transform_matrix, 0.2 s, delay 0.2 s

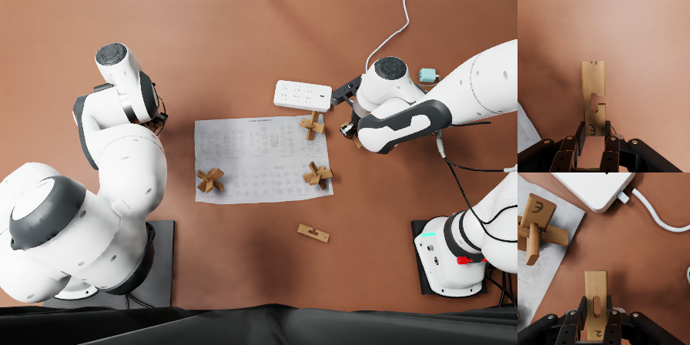R 326 -282 60, 1 -1 -100, 55 -84 2, 27. L 354 339 75, 3 0 -100, 38 92 1, 27. Camera -165 29 1102, 33 -1 -94, -1 -100 1
right matrix: 0.836 0.548 0.011 0.326 0.548 -0.836 -0.013 -0.282 0.002 0.017 -1.000 0.060; gripper: 0.027
left matrix: -0.923 0.383 0.031 0.354 0.383 0.924 0.001 0.339 -0.028 0.013 -1.000 0.075; gripper: 0.027

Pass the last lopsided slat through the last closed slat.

right matrix: 0.840 0.543 0.004 0.321 0.543 -0.840 -0.003 -0.239 0.001 0.005 -1.000 0.104; gripper: 0.000
left matrix: -0.927 0.375 0.001 0.344 0.375 0.927 0.001 0.297 0.000 0.002 -1.000 0.106; gripper: 0.000
